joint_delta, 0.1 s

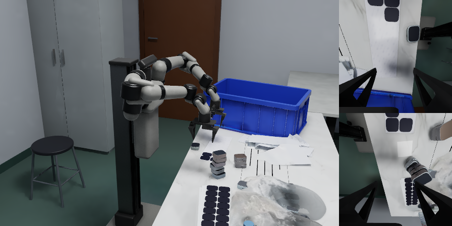R joints -83 70 -70 -131 6 51 -80, 397 -184 181, -2 -2 -100, 100 0 -2, 89. L joints -73 74 -71 -136 17 50 -64, 369 160 127, -5 -14 -99, -100 -3 6, 89. Torso joints 480. Base. Camera 745 -1685 871, -31 89 -34, 95 33 0

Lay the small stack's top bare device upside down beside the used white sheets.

R511442517548478472481499 L537526559539628443512495 B500500500
